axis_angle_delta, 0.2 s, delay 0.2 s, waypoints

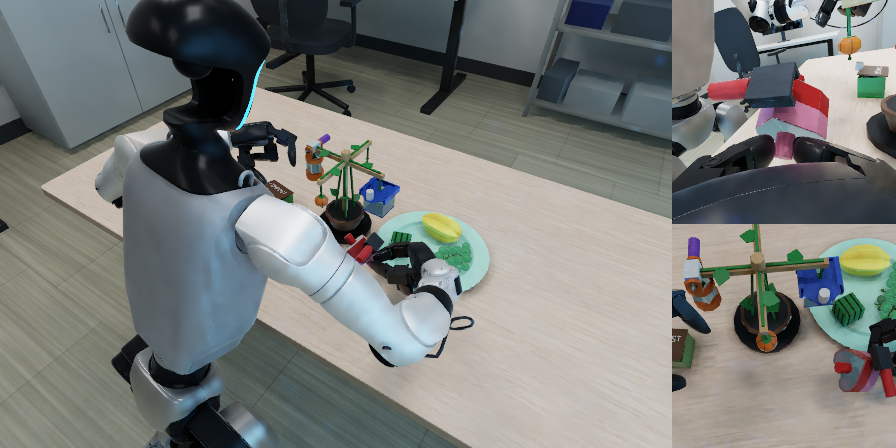R 235 -110 86, -47 88 -11, 88 44 -19, 12, tips -32 76 131, -33 94 124, -59 42 53. L 228 137 187, -20 -83 -53, 79 -45 42, 58, tips 28 50 120, 30 118 123, 54 44 49. Camera -220 -413 694, 55 48 -68, 66 -75 0

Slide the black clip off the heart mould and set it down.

right position: -1.7 1.2 2.0; rotation: 0.82 0.56 0.14 17.8; gripper: 0.0; thumb: 0.0 0.0 0.0; index: 0.0 0.0 0.0
left position: -0.6 -3.9 2.5; rotation: 0.02 -0.63 -0.78 19.2; gripper: 3.6; thumb: -0.2 0.8 0.0; index: -0.2 -0.8 -0.1
